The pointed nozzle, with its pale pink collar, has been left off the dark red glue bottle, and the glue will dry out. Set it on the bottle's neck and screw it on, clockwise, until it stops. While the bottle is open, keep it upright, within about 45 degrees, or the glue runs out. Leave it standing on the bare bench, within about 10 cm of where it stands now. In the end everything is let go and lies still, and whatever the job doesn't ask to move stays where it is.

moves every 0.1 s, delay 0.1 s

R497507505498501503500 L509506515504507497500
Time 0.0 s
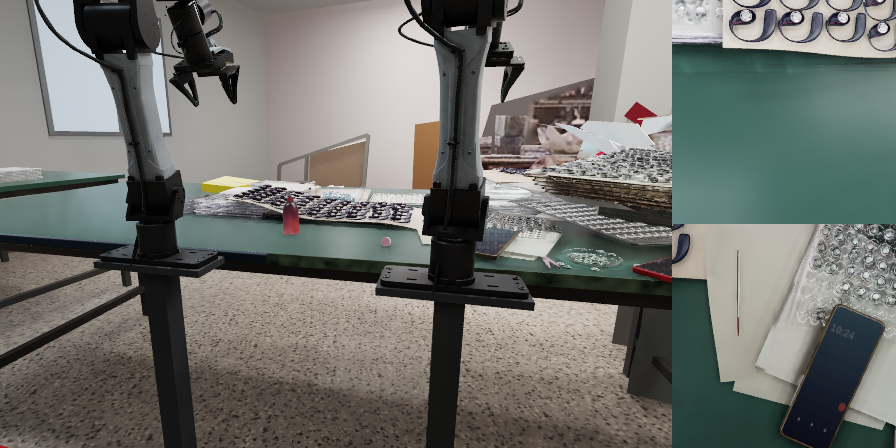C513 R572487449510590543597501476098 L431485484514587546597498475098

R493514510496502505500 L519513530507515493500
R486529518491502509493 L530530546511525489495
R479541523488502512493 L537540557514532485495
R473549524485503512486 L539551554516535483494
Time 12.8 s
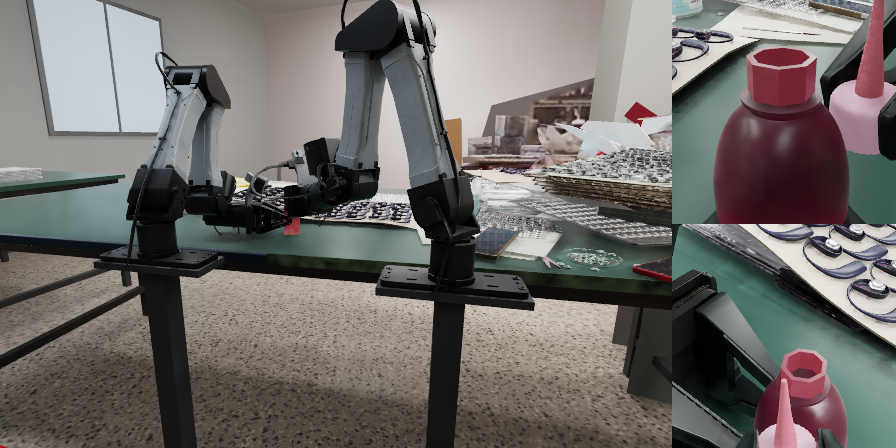C513 R477542469453528584587499549019 L476552474600506499499497400031

R505455501506503505490 L499498507502497501490
R503455503505503504490 L499498508502497501490
R500462507504502503490 L499498507502497501490
R498471510502502501490 L499499507502497501490
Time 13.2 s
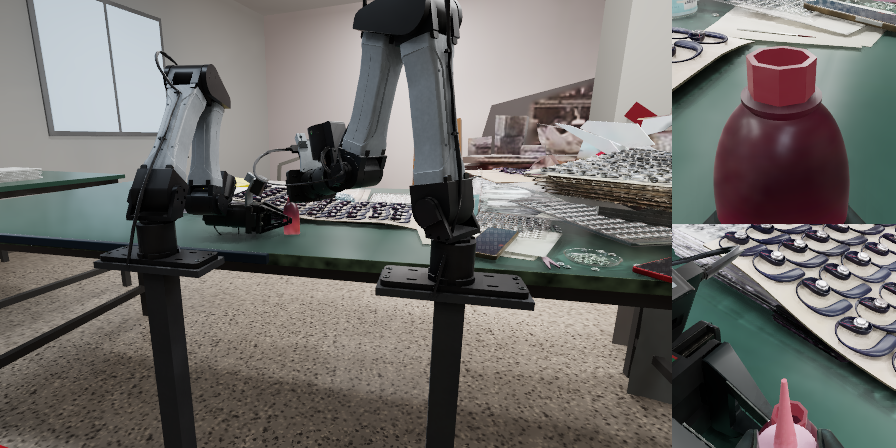C513 R478530469453523585588500548019 L476552474600506499499497400031

R496480513 L499499507502497501490
R496485515 L499500506
R496488516 L500499504
R496491518502501502490 L500499503
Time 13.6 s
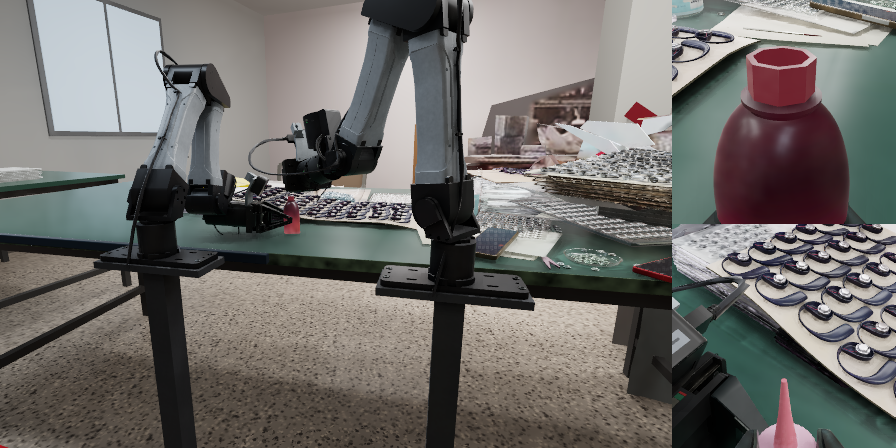C513 R475527471453523585588500548019 L476552475600507500501497400031

R497496517
R497500515
R497497511
R497493509503500502490
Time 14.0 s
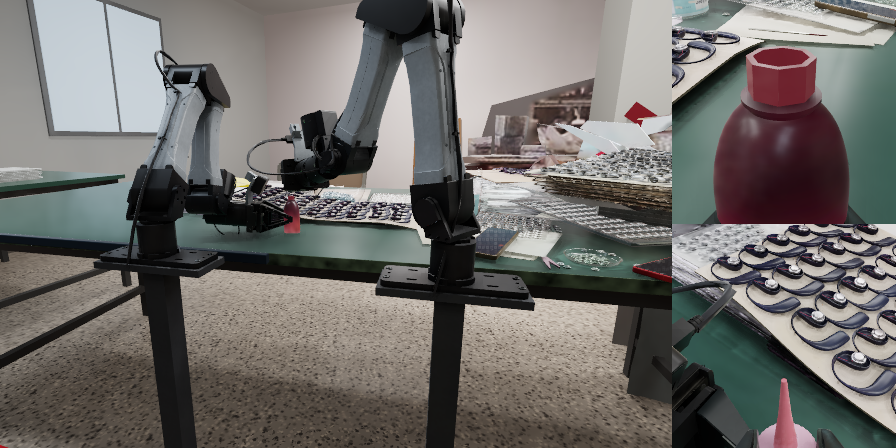C513 R475529475455525586588500547019 L476552475600507501501498400031

R498490508504500502490
R499490507504500502490
R499490506504500502490
R499489506504500503490
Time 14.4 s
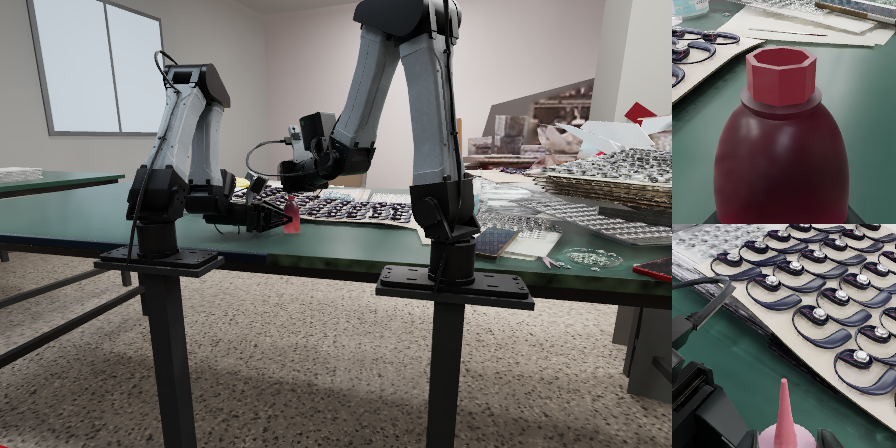C513 R474529475455525585588500547019 L476552475600507501501498400031

R499489506504500503490
R499490505503500502490
R499492503503500502490
R499495501
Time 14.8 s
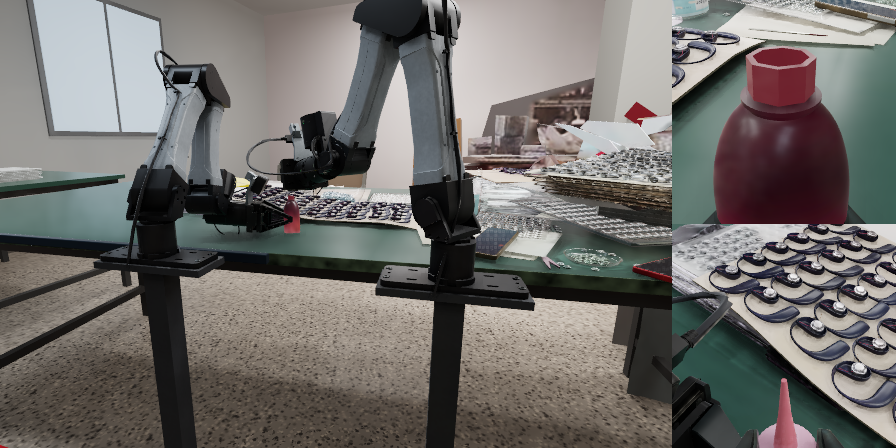C513 R474527477454522586588501547019 L476552475600507501501498400031

R500497501
hold
hold
R500502500
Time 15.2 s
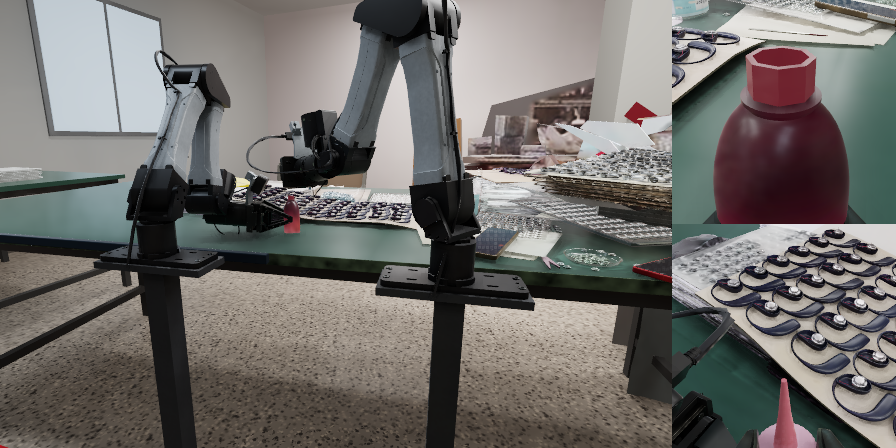C513 R474526477454520586588501547019 L476552475600507501501498400031

R500502499
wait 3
R500504499
R501508499
R501513499
R502517498
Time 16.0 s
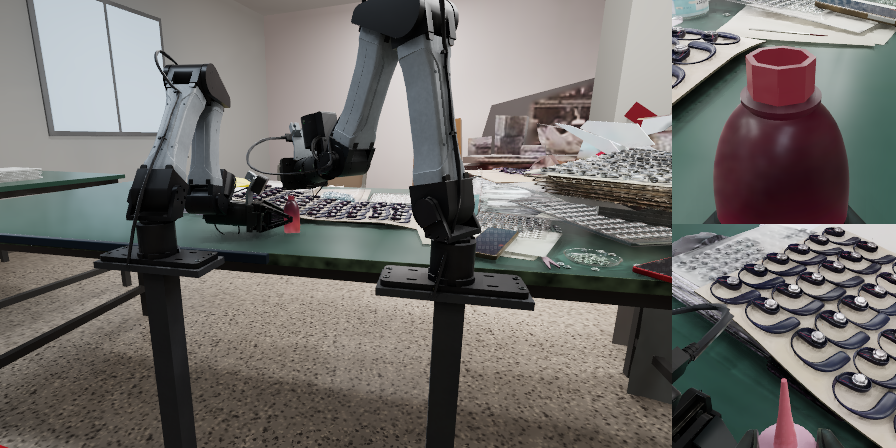C513 R474528477454521586588501547019 L476552475600507501501498400031

R503517497
R504516496
R504512497
R503509497
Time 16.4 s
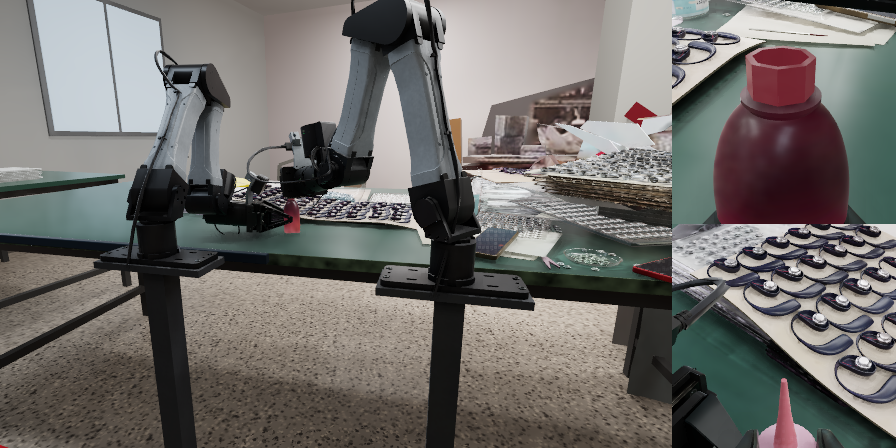C513 R474532477454521586588500547019 L476552475600507501501498400030

R503506497
R504505497
R504505496
R504506496
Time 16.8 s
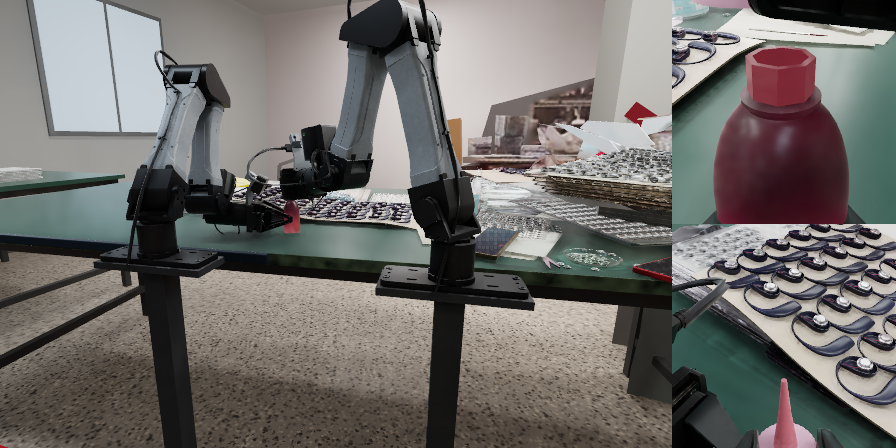C513 R474532478454519587588501547019 L476552475600507501501498400030

R504507496
R503505497
R502503499
hold
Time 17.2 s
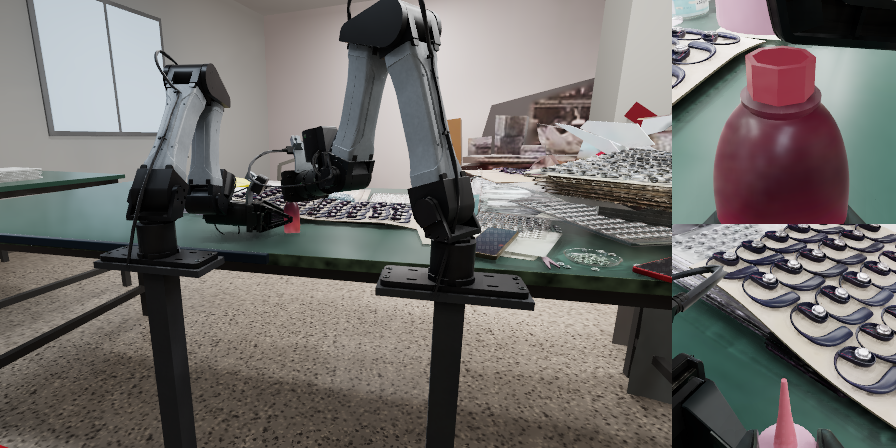C513 R475534477454521586588501547019 L476552475600507501501498400030

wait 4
R501500498
R502500497
R501500497
R500499499
R499498500
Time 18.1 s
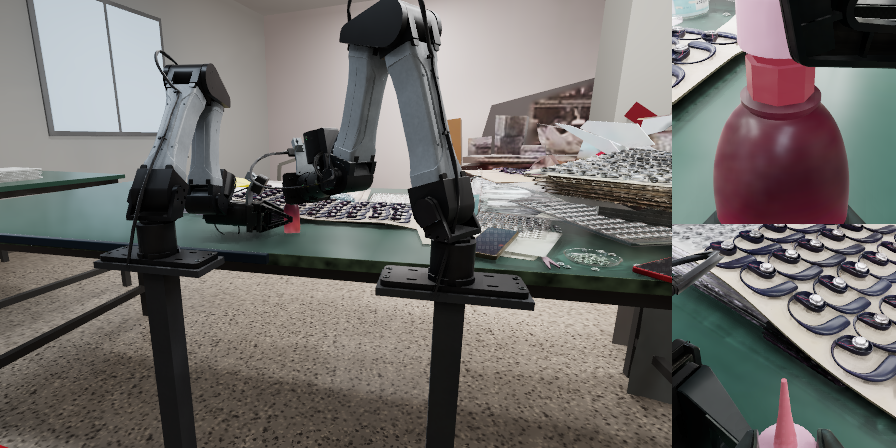C513 R475535476454522586588500547019 L476552475600507501501498400030

R499499500
R499502500
R499505499
R500507499
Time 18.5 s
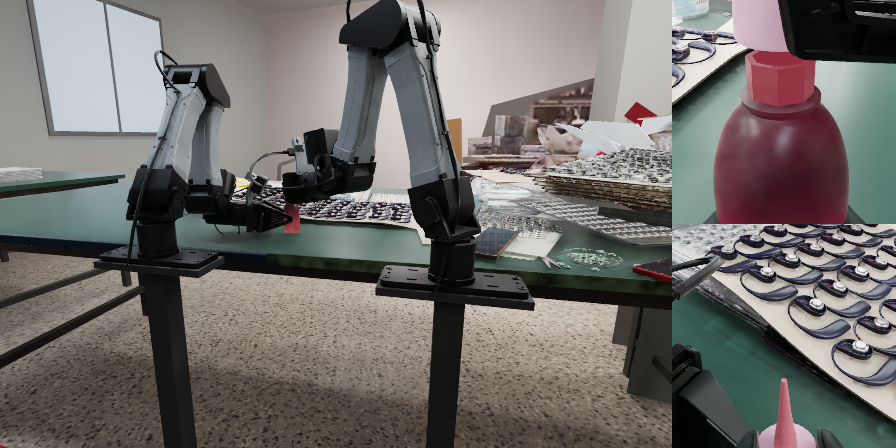C513 R475535476454521586588500547019 L476552475600507501501498400030

R500507499
R500506499
R500505499
hold
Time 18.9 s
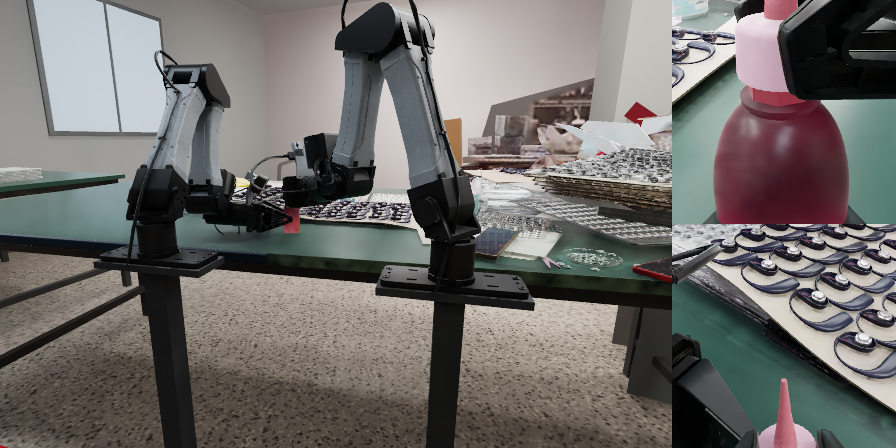C513 R475537476454521586588501547019 L476552475600507501501498400030

hold
hold
R500501500499500499524
R500500499499500499524
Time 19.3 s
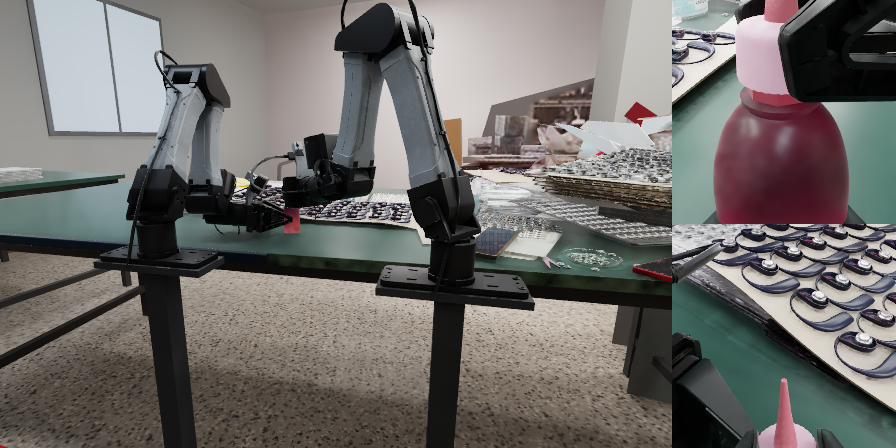C513 R475537476454520586588501547024 L476552475600507501501498400030

R500499499499500499522
R500499500499500499505
R504510494492499491505
R507521487484498484500
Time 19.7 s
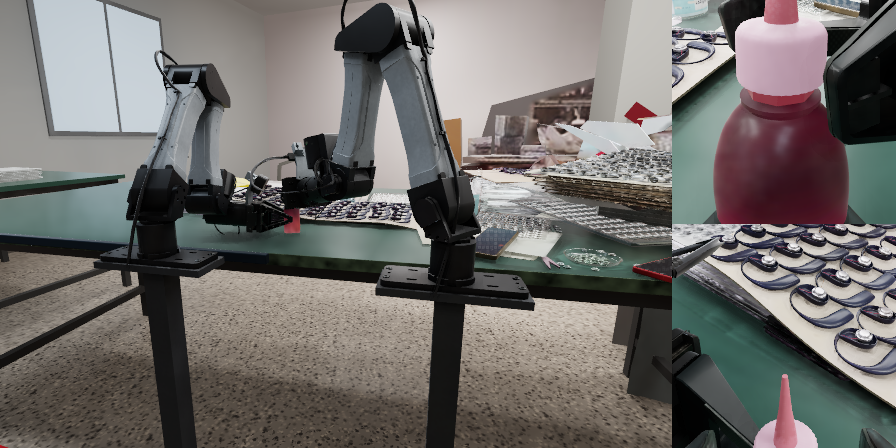C513 R475538476454523586588500547047 L476552475600507501501498400030

R513522478475496475500
R517520472469494469500
R516509474467492467500
R514504474465491467500
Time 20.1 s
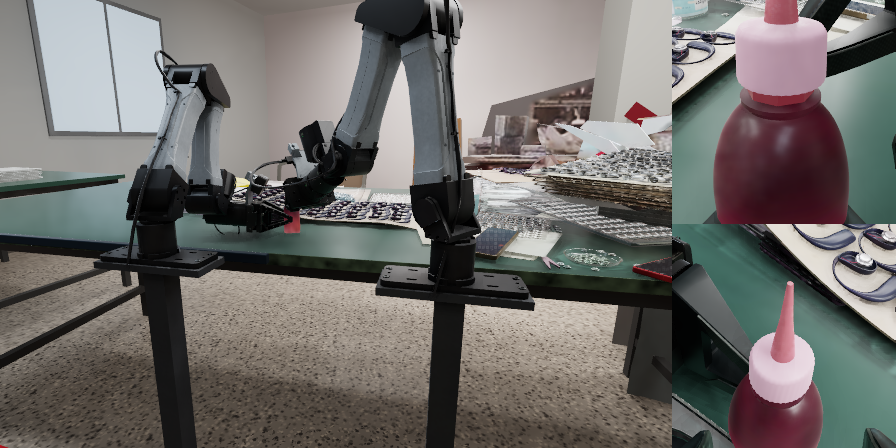C513 R478540471459551576585491552048 L476552475600507501501498400030

R517505473462490466500
R521506470460490466500
R522504471459490467500
R521505471458491468500
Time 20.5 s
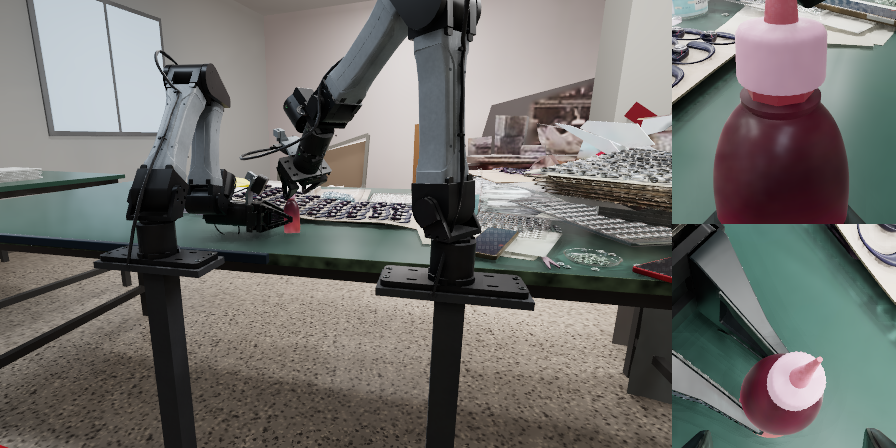C513 R477535471471579555577485562048 L476552475600507501501498400030

R519507473458492470500
R518504474460492473500
R516500477464493478500
R515497479468495481500
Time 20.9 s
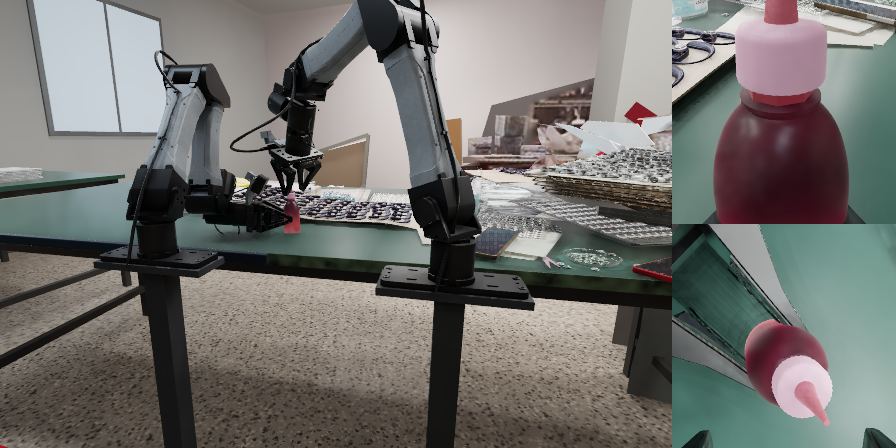C513 R476536472487595529570489571048 L476552475600507501501498400030

R513496481473496485500
R510496484478497488500
R510496486483498491500
R509496488487498493500
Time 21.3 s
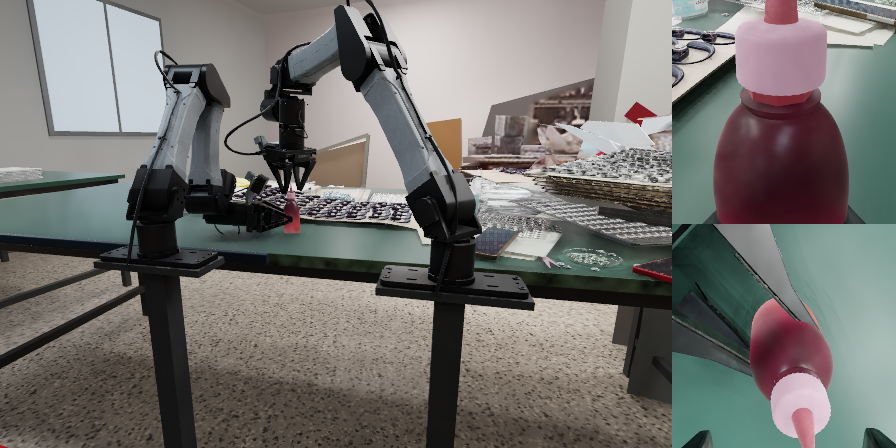C513 R475536473497599510566495575048 L476552475600507501501498400030

R507499491490499495500
R505501495492499496500
R503505498493500497493
R502507500494500497493
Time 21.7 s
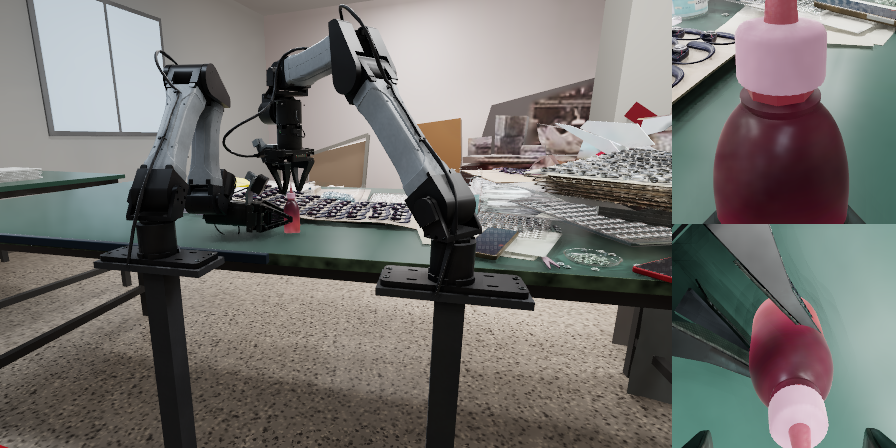C513 R475537474499600505565496576047 L476552475600507501501498400030

R502506499494500498494
R503504498495500498500
R504501495495500498500
R505498493495500498500
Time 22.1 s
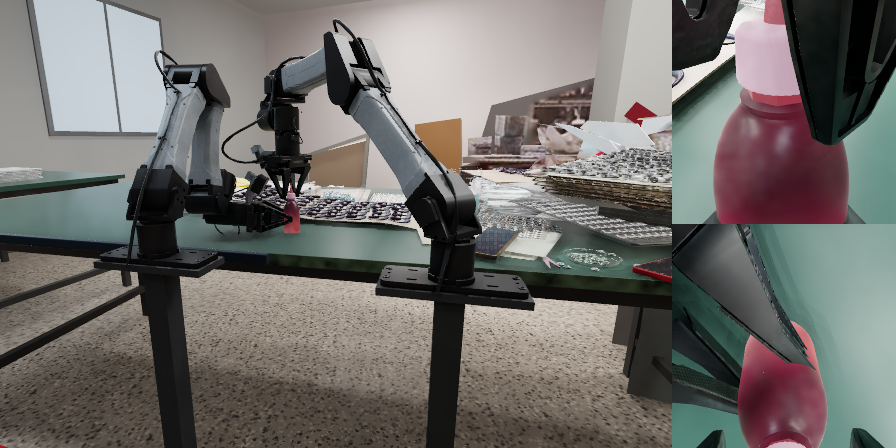C513 R473540477500600504565497576040 L476552475600507501501498400030

R506497493495500498500
R506497492495500498500
R506497491495500498500
R506497491495500498500
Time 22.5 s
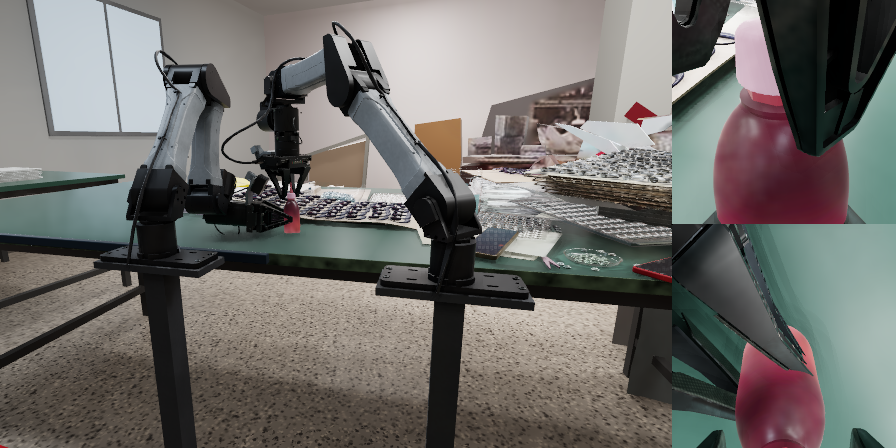C513 R473540477500600504565497576040 L476552475600507501501498400030

R506498492496500498500
R505499494497500499500
R503500495
R502500497
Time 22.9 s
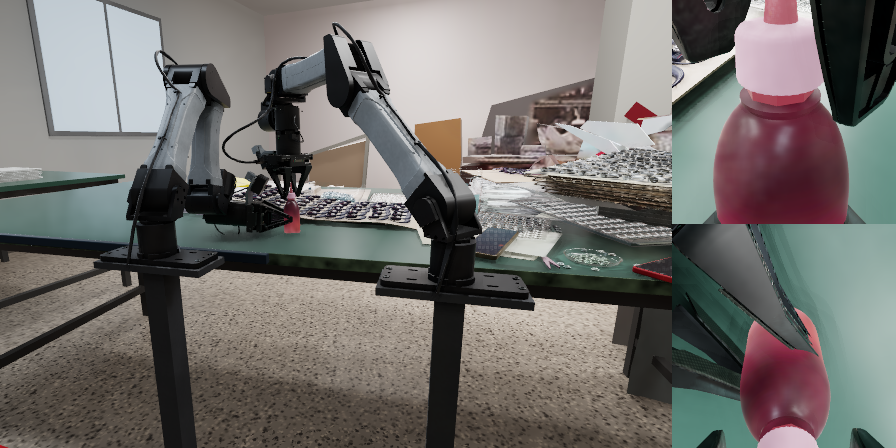C513 R474540476501600501565499576040 L476552475600507501501498400030

R501500498
hold
hold
hold
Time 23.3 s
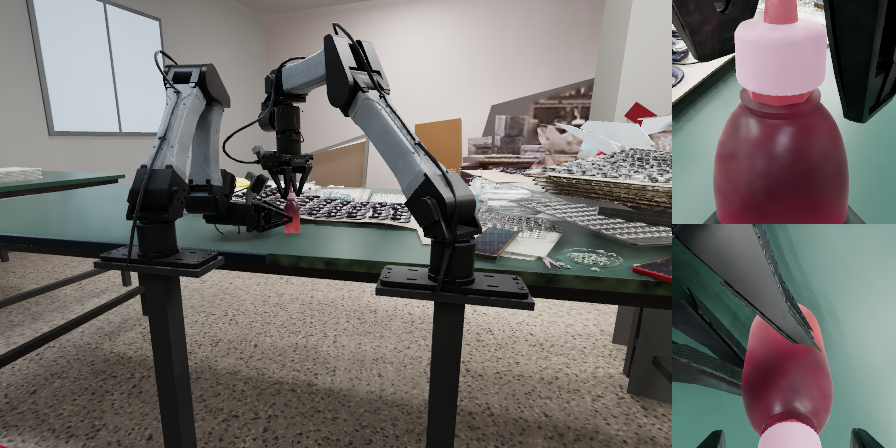C513 R475540475501600500565499576040 L476552475600507501501498400030

hold
R499497501
R499497501
R499497501
R499496501501500500494
R499494501501500500494
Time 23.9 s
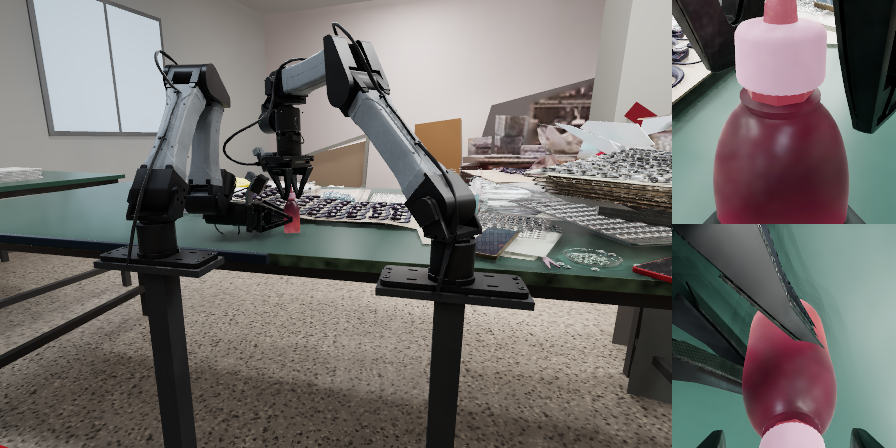C513 R475541475502600499565499576037 L476552475600507501501498400030

R499494501501500500494
R499494502
R499495501501500500494
R500496501
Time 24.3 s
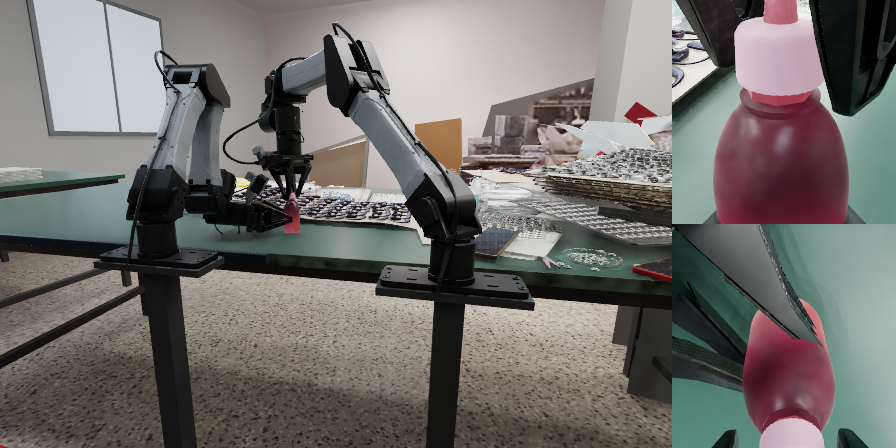C513 R475540475502600500565499576031 L476552475600507501501498400030

R500498501500500500486
R500498501500500500486
R500498501500500500487
R499500499500500500489
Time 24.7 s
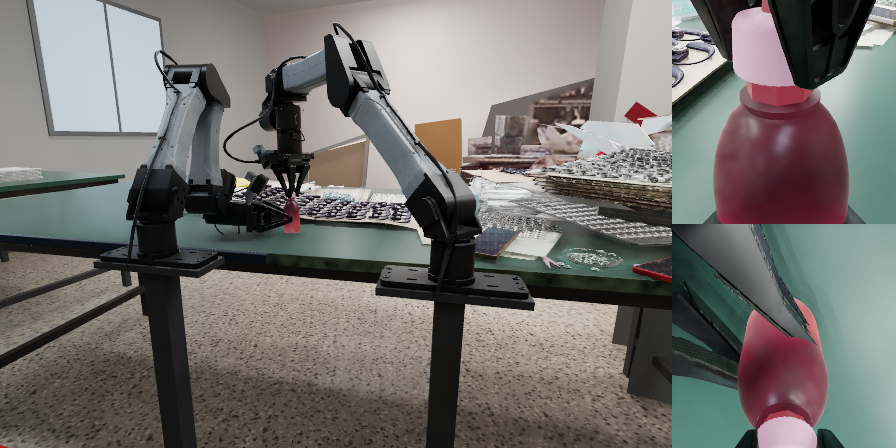C513 R475539475502600500565499576019 L476552475600507501501498400030

R499503499500500500493
R499503500500500500493
R500507500500500500493
R500510500
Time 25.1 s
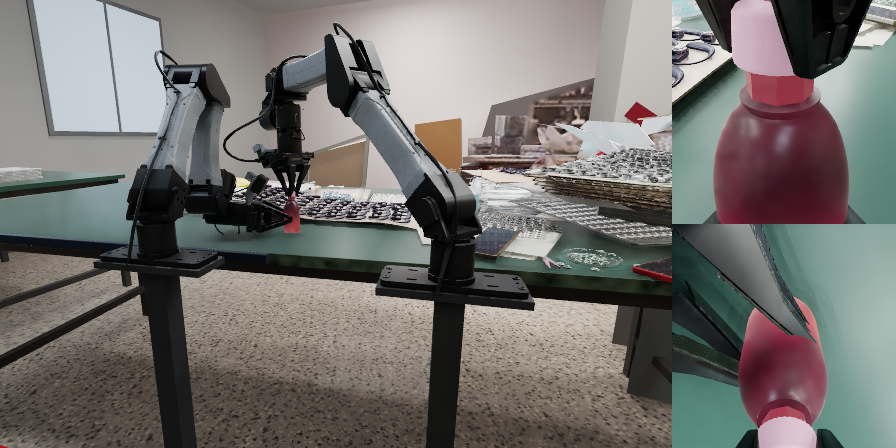C513 R475539475502600500565499576019 L476552475600507501501498400030

R499514500
R499514500
R500512499 L500498499
R500511499 L500498498
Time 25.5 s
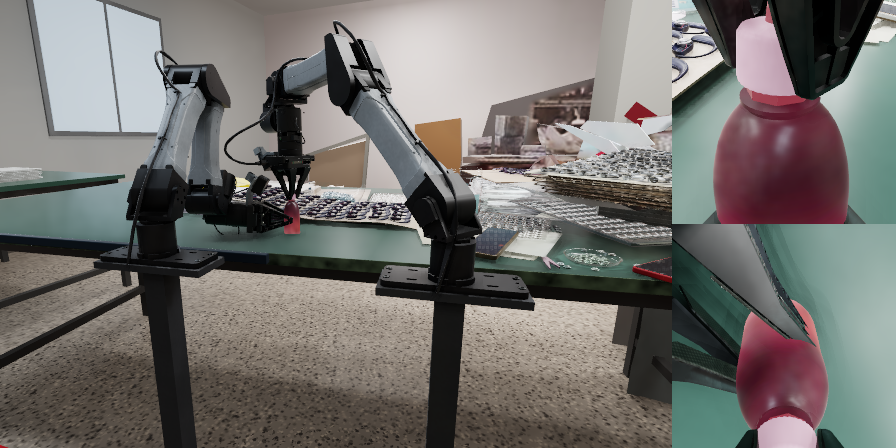C513 R475541476501600501566498575019 L476552476600508502502497400030

R500511499 L500498498
R501511499 L500498498
R501511498 L500498498
R501511498 L500498498
R501511498 L500498498
R501511498 L500498498
R501511498498508499490 L500498498
R500511498498516499490 L501498498
R501511498498529499490 L501498498
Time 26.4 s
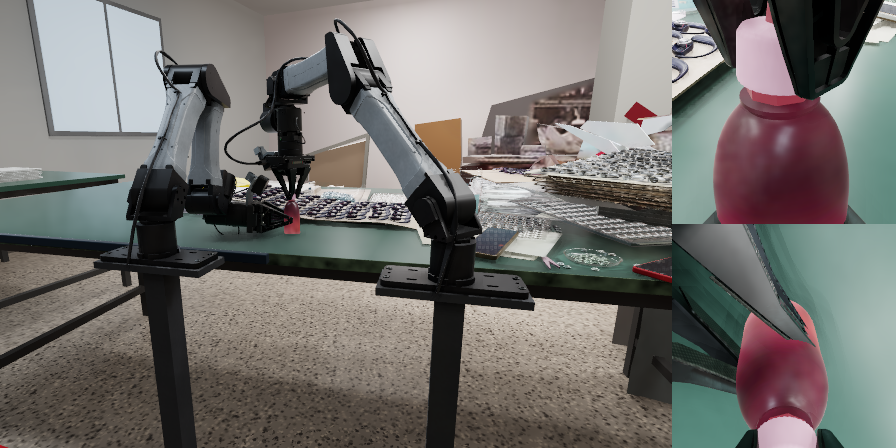C513 R475541476501600501568498573019 L476552476600508502502497400030

R500511499498539499490 L500498498
R500511499498546500490 L500498499
R500511499498549500490 L500498499
R500511499498551499490 L500498499
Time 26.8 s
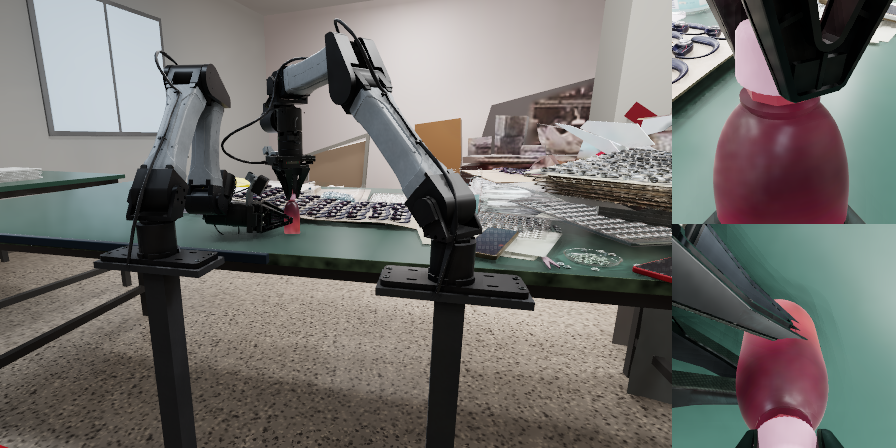C513 R476541476501600501590499544019 L476552476600508502502498400030

R500511499498551499490 L500498499
R500511499498552499490 L500498499
R501511500499552499490
R501511500499552499490
